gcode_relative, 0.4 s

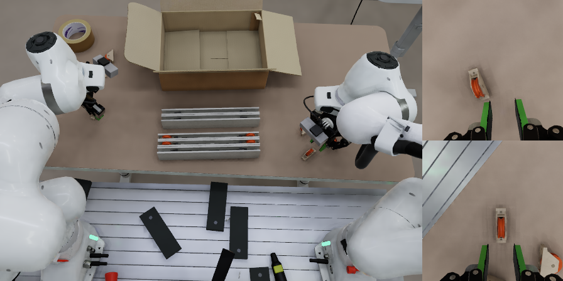R 278 -312 49, -13 15 -98, 76 65 0, 33. L 349 361 61, 5 -5 -100, -59 -81 1, 31. Camera -196 -9 1026, 43 1 -90, 4 -100 0

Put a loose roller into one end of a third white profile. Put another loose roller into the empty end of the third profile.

T1 G91 G1 X-0.9 Y-0.2 Z-0.1 A0.2 B0.1 C0.1 S31.7
T2 G91 G1 X7.9 Y15.8 Z-0.5 A0.4 B0.8 C5.4 S31.6
